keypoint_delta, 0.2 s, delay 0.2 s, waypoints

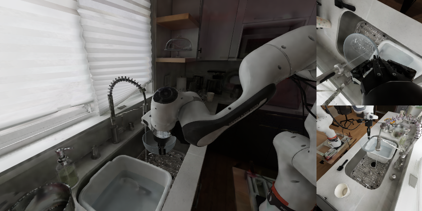R 11 410 493, -3 90 44, 4 44 -90, 5. Camera 548, 0 36 93, 100 0 0

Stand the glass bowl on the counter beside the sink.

R596471620493498502492495512
